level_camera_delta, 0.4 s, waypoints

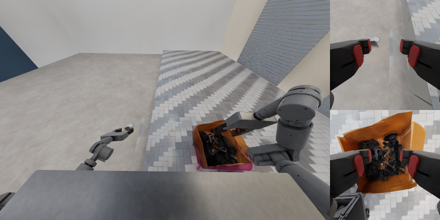R 447 597 373, 2 96 28, 100 0 -8, 106. L -409 851 564, 1 68 73, 100 -1 0, 106. Base. Camera 976, 1 70 72, 100 -1 0

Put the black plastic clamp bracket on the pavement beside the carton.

R500500500 L500500500500500500500 B519508500
